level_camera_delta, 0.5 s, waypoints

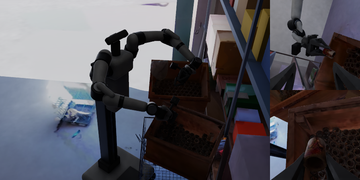R 198 1019 1240, 21 59 78, 86 27 -44, 30. L 260 909 1413, -61 14 -78, -25 90 36, 56. Base. Camera 2114, 0 56 83, 100 0 0

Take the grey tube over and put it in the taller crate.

R512434573554529479488 L500500500500500500501 B500500500
